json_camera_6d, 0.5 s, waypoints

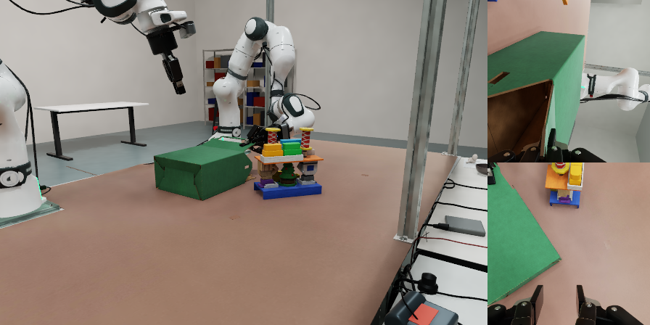R -191 -216 1023, 29 90 33, 34 22 -92, 39. L -3 -67 1367, -84 36 -41, -15 -88 -45, 4. Camera 397, 0 -97 -24
{"right": {"position": [-0.191, -0.216, 1.023], "rotation": [0.895, -0.376, 0.239, 0.337, 0.221, -0.915], "gripper": 0.039}, "left": {"position": [-0.003, -0.067, 1.367], "rotation": [0.523, 0.318, -0.791, -0.150, -0.879, -0.453], "gripper": 0.004}}

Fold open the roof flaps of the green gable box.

{"right": {"position": [-0.191, -0.216, 1.024], "rotation": [0.895, -0.377, 0.239, 0.337, 0.222, -0.915], "gripper": 0.039}, "left": {"position": [-0.021, -0.105, 1.342], "rotation": [0.544, 0.367, -0.755, -0.224, -0.803, -0.552], "gripper": 0.000}}
